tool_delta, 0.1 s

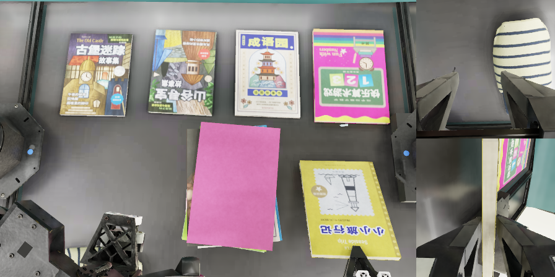R 235 674 -33, 7 51 86, -2 -86 51, 12. L -130 593 -37, 2 99 12, -15 12 -98, 37. Camera 809, -2 97 25, 100 2 0

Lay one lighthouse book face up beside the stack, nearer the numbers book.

R510491534484501504488 L500500500500500500499
